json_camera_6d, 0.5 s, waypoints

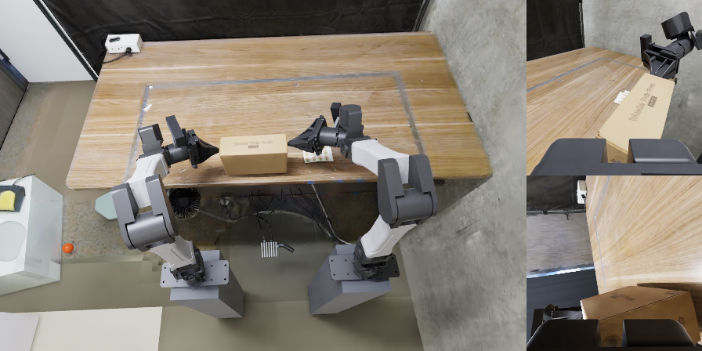R 86 -98 959, -84 -16 51, 34 57 74, 0. L -147 -76 966, 89 -32 33, 45 72 -53, 0. Camera 952, -2 -47 -88
{"right": {"position": [0.086, -0.098, 0.959], "rotation": [0.417, -0.802, 0.427, 0.341, 0.574, 0.745], "gripper": 0.000}, "left": {"position": [-0.147, -0.076, 0.966], "rotation": [0.068, -0.621, -0.781, 0.453, 0.716, -0.530], "gripper": 0.000}}

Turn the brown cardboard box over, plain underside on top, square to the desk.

{"right": {"position": [0.074, -0.129, 1.000], "rotation": [0.388, -0.731, 0.562, 0.325, 0.678, 0.659], "gripper": 0.000}, "left": {"position": [-0.134, -0.121, 1.006], "rotation": [0.085, -0.663, -0.744, 0.390, 0.709, -0.587], "gripper": 0.000}}
